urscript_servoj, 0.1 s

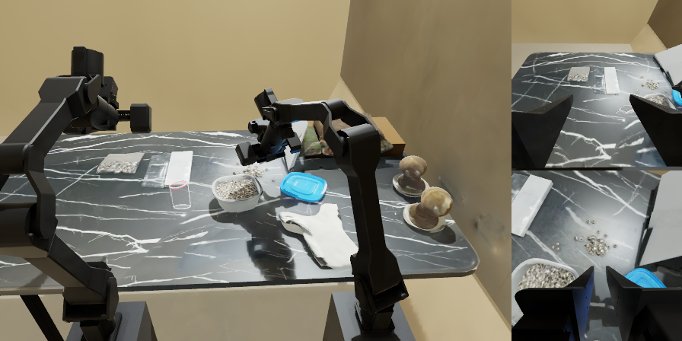R joints 22 118 94 -36 0 0, 471 -79 91, 46 19 -87, 38 -92 0, 17. L joints -1 70 73 -44 -1 0, 350 276 278, 76 1 -66, 0 -100 -1, 86. Camera -415 -13 675, 82 -4 -57, -5 -100 0
servoj([0.3896, 2.0551, 1.6324, -0.6282, 0.0009, 0.0023]) # right
rq_move(203) # right
servoj([-0.0092, 1.2157, 1.2740, -0.7746, -0.0109, 0.0051]) # left
rq_move(0) # left

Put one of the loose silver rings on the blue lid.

servoj([0.3819, 2.0995, 1.6669, -0.6018, 0.0262, 0.0424]) # right
rq_move(204) # right
